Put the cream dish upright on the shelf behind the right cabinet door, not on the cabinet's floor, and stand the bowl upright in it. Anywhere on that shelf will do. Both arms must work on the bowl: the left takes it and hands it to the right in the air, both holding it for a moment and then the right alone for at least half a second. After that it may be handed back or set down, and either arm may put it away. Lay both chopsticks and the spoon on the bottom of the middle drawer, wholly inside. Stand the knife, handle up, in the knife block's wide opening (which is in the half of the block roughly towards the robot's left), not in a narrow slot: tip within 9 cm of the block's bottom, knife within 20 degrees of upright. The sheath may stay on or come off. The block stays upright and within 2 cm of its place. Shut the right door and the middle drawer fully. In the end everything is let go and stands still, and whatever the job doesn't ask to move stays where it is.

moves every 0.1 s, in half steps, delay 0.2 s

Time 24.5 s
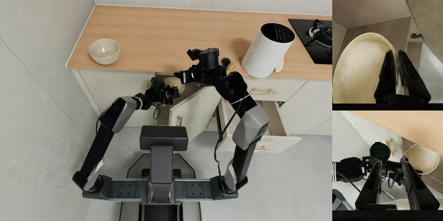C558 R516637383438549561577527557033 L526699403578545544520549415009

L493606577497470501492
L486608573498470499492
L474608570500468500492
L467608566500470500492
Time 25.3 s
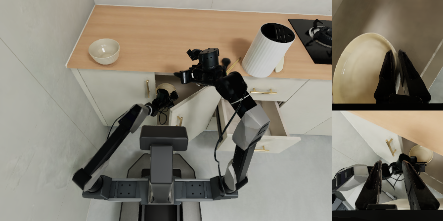C558 R516637383438549561577527557033 L520742430553546572553549430009

L496526507
L498516503
L496516500
L494516499
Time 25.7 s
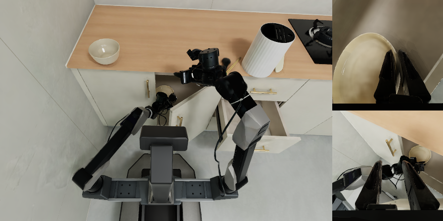C558 R516637383438549561577527557033 L519747432552544574554550432009

L495516497
L495514497
L495514497496498502518
L495514497496498502518
L497512498496500502513
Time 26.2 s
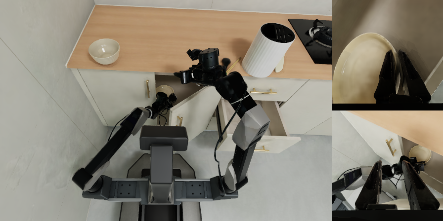C558 R516637383438549561577527557033 L519747433552543574555550433010

L497510498
L497508498
L498506499
hold
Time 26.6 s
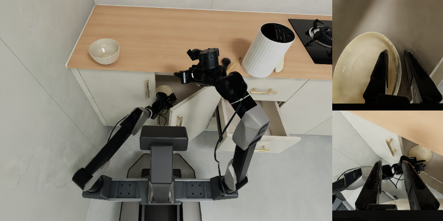C558 R516637383438549561577527557033 L519747433551543574555550433025

hold
hold
hold
hold
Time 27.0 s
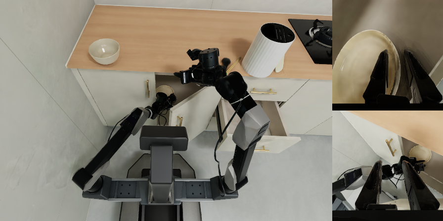C558 R516637383438549561577527557033 L518748433551544574555550433025

L498490496
L495484493
L492472486
L493460484
L497442473500502504500
L504432465497504510500
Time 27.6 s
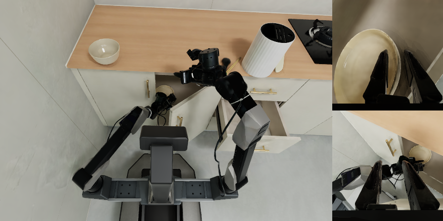C558 R516637383438549561577527557033 L517746431551545574554550432025

L509406452496506516508
L513388441495508518508
L504372433493506517505
L490364432492504514500
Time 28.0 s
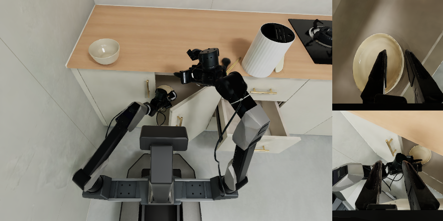C558 R516637383438549561577527557033 L516732424548551571549551429030

L469362434492502509500
L454360435492498507500
L437364441490494501500
L427364447490490497500
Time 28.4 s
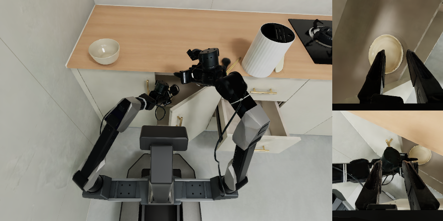C558 R516637383438549561577527557033 L511705410544561566542550425033

L412370457493486492500
L404372466495484488500
L396376476496482486500
L392378484500480484500
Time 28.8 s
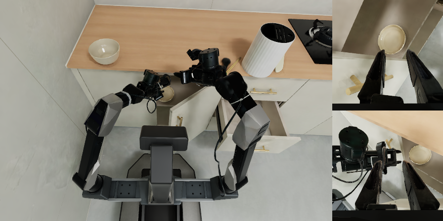C558 R516637383438549561577527557033 L498683402542564565549544425033

L387376496505478480500
L384378501506478478500
L380384512508476477500
L378388520511474476500
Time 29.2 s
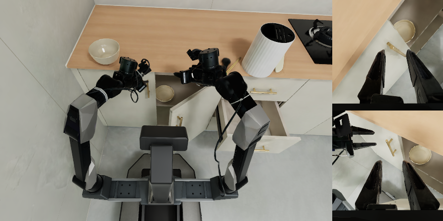C558 R516637383438549561577527557033 L478660399540560569563537432033

L382400530515474478500
L385408536516474479500
L401428536514478483500
L417444536512482486500
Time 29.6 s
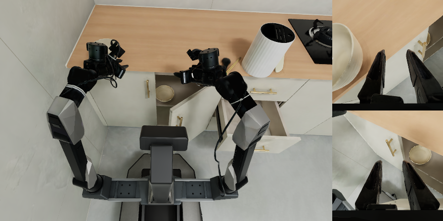C558 R516637383438549561577527557033 L455640403537549579578530445033

L456474521506490494500
L483492509
hold
hold
